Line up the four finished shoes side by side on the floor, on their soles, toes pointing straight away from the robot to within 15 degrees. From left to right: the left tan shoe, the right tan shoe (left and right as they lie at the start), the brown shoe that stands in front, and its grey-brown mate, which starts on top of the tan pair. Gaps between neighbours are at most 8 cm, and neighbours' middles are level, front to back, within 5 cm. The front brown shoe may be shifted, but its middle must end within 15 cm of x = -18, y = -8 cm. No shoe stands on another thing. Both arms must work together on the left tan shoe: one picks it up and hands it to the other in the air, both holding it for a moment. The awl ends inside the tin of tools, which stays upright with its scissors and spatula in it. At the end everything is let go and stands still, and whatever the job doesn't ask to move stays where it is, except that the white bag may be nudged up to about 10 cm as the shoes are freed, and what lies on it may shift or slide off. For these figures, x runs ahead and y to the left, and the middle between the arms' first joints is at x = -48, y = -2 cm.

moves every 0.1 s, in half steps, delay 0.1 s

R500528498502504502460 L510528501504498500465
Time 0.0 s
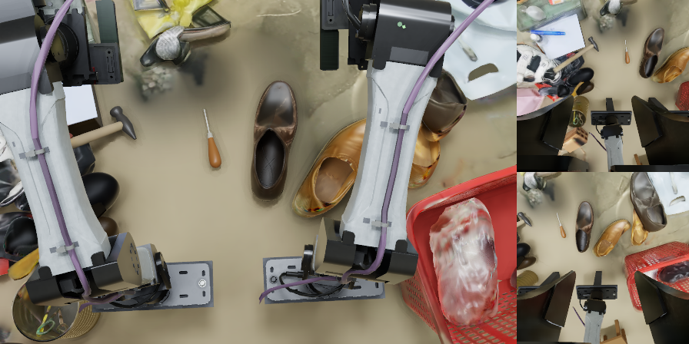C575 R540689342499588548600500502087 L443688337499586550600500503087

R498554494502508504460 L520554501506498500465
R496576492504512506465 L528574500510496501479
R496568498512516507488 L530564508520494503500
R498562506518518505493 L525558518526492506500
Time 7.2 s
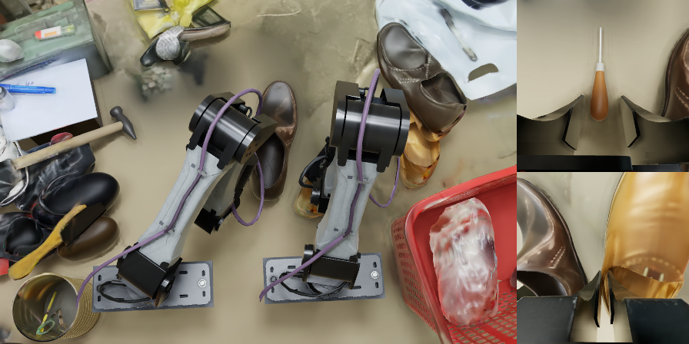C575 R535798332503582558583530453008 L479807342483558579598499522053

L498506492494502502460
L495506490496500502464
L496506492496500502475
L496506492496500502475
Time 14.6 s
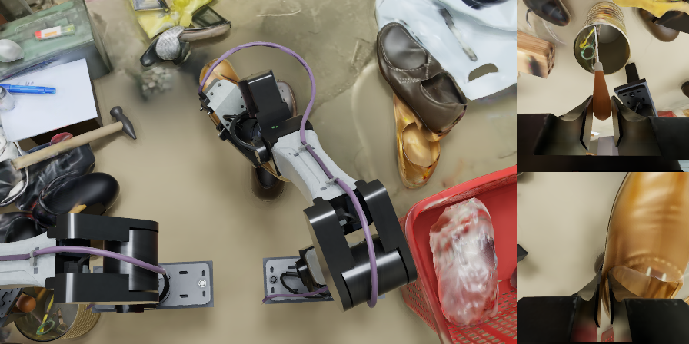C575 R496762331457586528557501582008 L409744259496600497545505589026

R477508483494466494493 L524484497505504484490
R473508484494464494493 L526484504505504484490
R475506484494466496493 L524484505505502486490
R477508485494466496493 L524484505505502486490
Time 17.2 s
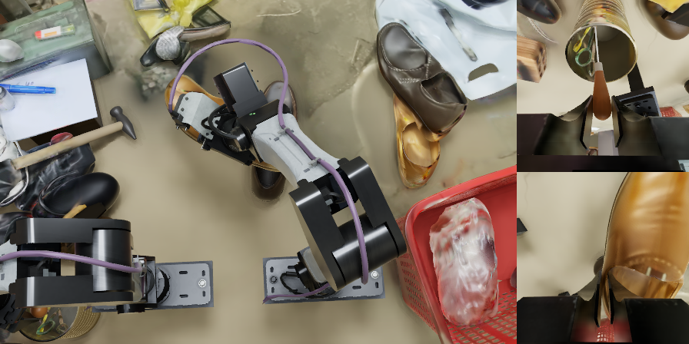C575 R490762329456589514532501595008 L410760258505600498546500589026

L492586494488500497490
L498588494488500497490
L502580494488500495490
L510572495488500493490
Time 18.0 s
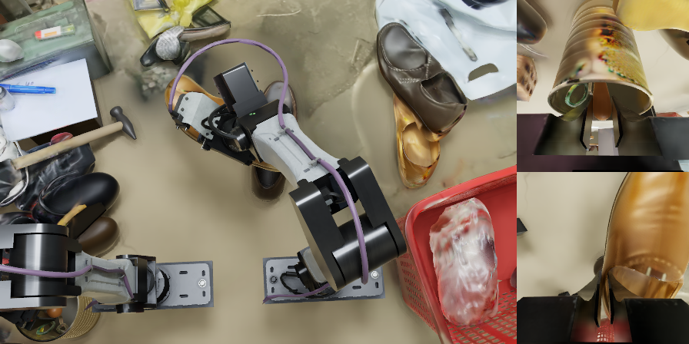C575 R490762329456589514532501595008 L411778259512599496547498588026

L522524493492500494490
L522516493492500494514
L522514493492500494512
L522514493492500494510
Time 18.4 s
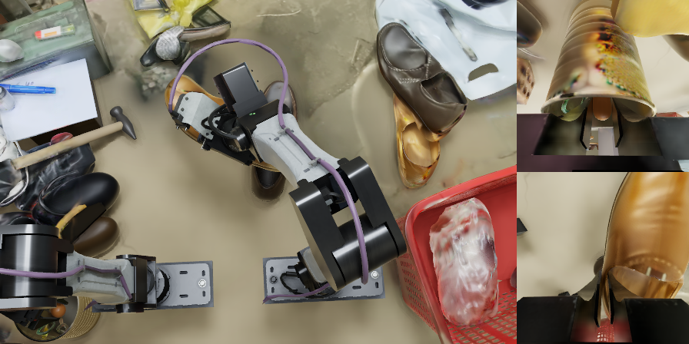C575 R490762329456589514532501595008 L411779259512599496547498588037

L524514493492500494500
L520512495492500494500
L510506497494500498500
L504476496
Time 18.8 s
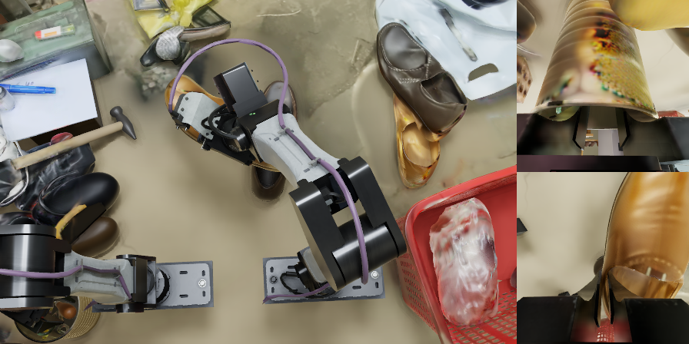C575 R490762329456589514532501595008 L413780258514599494547499588037

L504446496
L506408500
L506376506
L506384534498500496540
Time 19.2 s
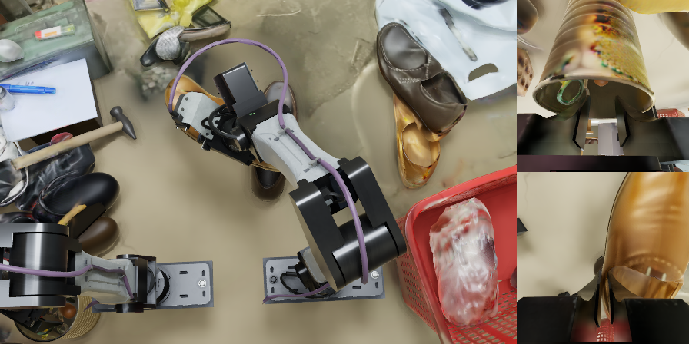C575 R490762329456589514532501595008 L412770259511599492547502588045

L518406559498500492540
L534432572497498486535
L537450576497494486512
L529458582497490490507
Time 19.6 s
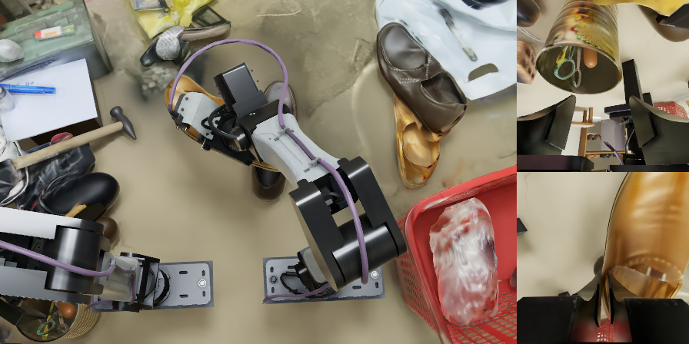C575 R490762329456589514532501595008 L415763268515598489550502586086

L525466590498490492500
L518472567500488494500
L522478567500488492500
L529480576501488490500
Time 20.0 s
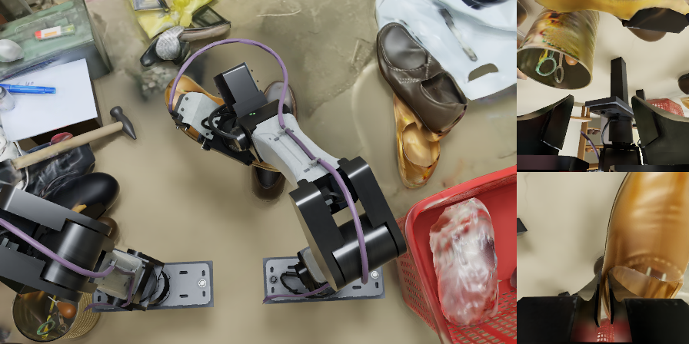C575 R490762329456589514532501595008 L417761278516598485550505587086

L532478592501490488500
L527478576503490490500
L532478572501488488500
L539478575501488488500
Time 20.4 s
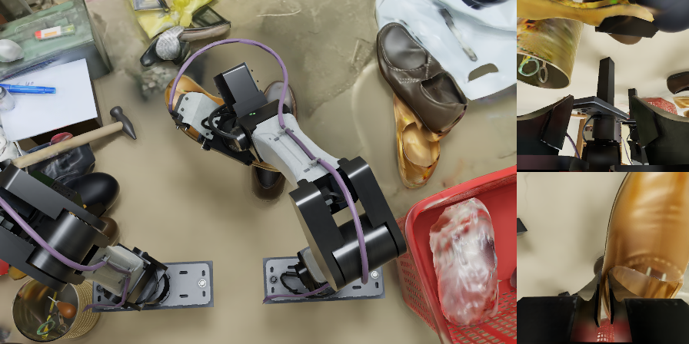C575 R490762329456589514532501595008 L420760290517597483550506586086

L547478589499490486500
L540478571501490486500
L542476567501488486500
L550476567499488486500
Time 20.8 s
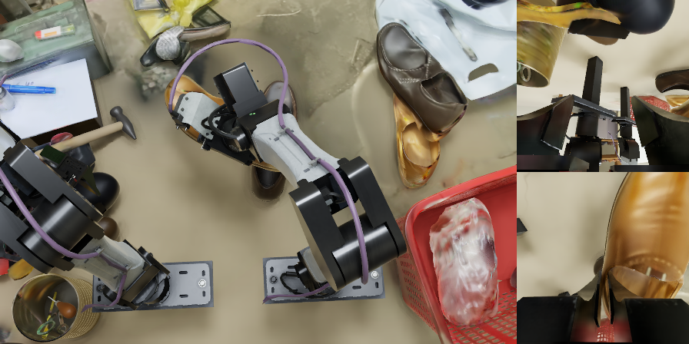C575 R490762329456589514532501595008 L424760301519596482550506586086

L559474580499490484500
L550476565499492486500
L550476561499488484500
L554474563497488484500
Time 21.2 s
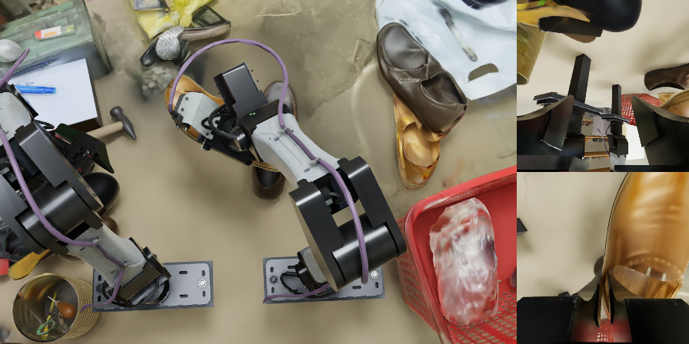C575 R490762329456589514532501595008 L430760311521596481550507586086

L563474576495490484500
L554474561497492484500
L555474557497490484500
L556472560495490484500
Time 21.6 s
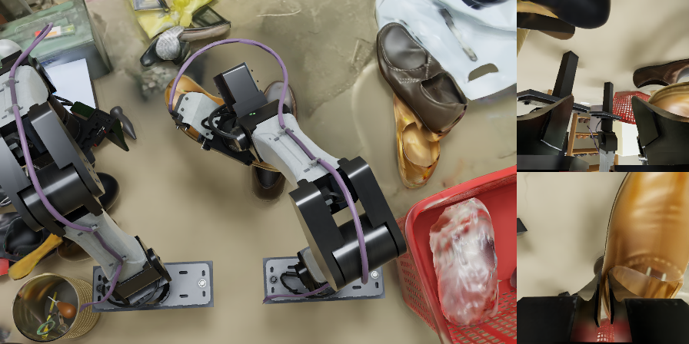C575 R490762329456589514532501595008 L437759322523595479550507587086

L562472572493490484500
L557474558495494484500
L557472554493492482500
L559470554491490481500
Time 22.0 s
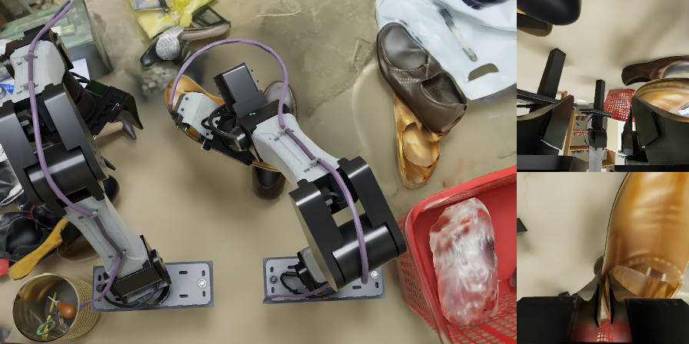C575 R490762329456589514532501595008 L443759333525594478550507587086

L564470568491492481500
L559472552493492484500
L559470548491492481500
L561468550489490481500
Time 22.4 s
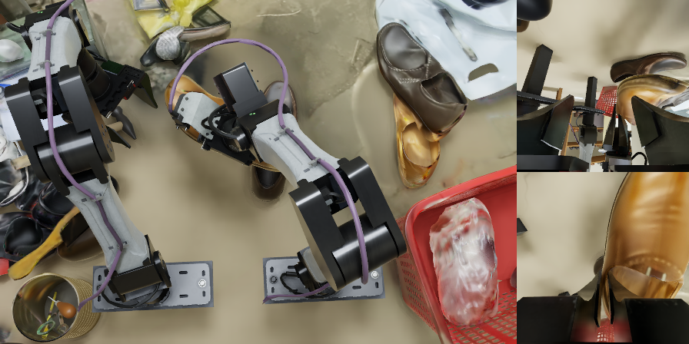C575 R490762329456589514532501595008 L449759341528593477550506587086

L568470564489492481500
L561472546491494483500
L571468520489494483500
L574466501487492483500
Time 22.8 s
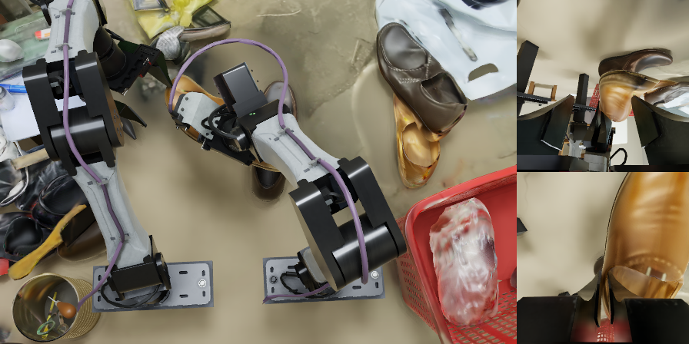C575 R490762329456589514532501595008 L457759351530592476550506587086

L578466501489492485500
L574466503491494485500
L560468504493494486500
L546468497495492486500
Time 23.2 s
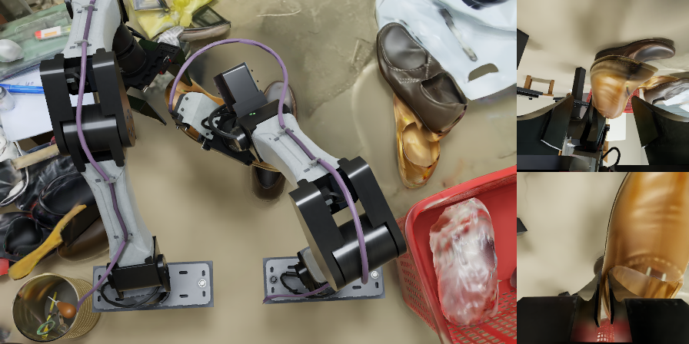C575 R490762329456589514532501595008 L466758351531591473550508586086

L539470492495492488500
L537470488495494488500
L537470486497494488500
L537468484499496488500
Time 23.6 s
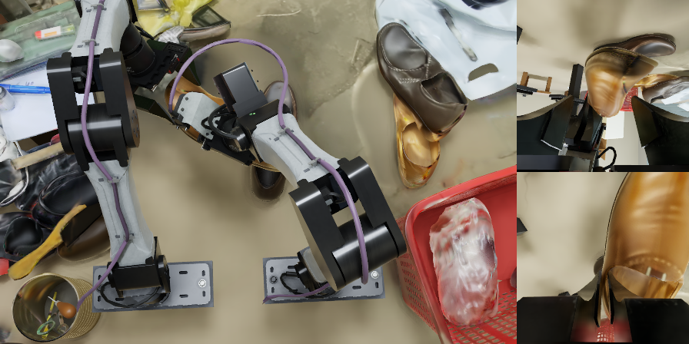C575 R490762329456589514532501595008 L469758350532590471549511587086

L535466488501496490500
L532462494505496490500
L528460500507496490500
L524460503507496490500
